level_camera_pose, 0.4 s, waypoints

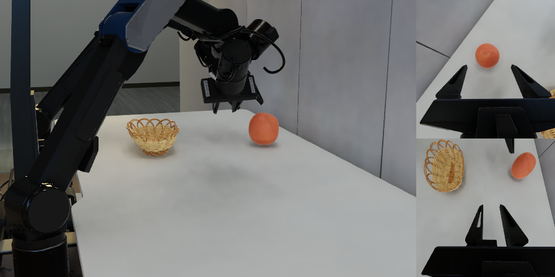R 35 226 1237, -8 67 74, 99 -5 16, 36. L 96 250 1451, 55 70 -45, -63 0 -77, 97. Camera 349, 0 23 97, 100 0 0
R509556559492567574599495516036 L524562613555570455437500423097

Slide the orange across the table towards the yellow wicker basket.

L530567609555570455437500422097
